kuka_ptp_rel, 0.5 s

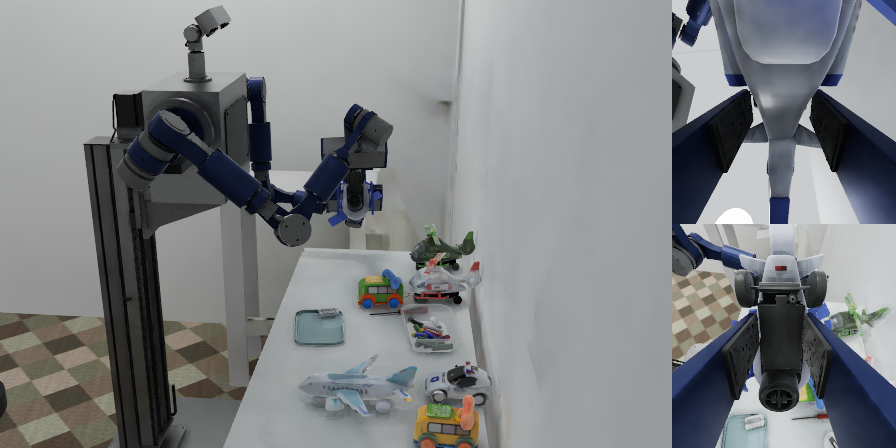R joints -40 90 64 -92 67 101 -39, 378 39 330, -5 74 -67, 99 10 4, 32. L joints -92 -97 95 -79 -126 87 -76, 374 96 312, 6 -74 67, 100 9 1, 44. Camera 524 -1775 868, -10 93 -34, 99 11 0

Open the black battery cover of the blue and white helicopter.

R: PTP_REL {A1 -0.11, A2 0.31, A3 -0.16, A4 0.48, A5 -0.41, A6 -0.36, A7 -0.12}
R: GRIP(22.4)
L: PTP_REL {A1 0.04, A2 -0.10, A3 -0.09, A4 0.05, A5 0.06, A6 0.08, A7 -0.32}
L: GRIP(0.0)
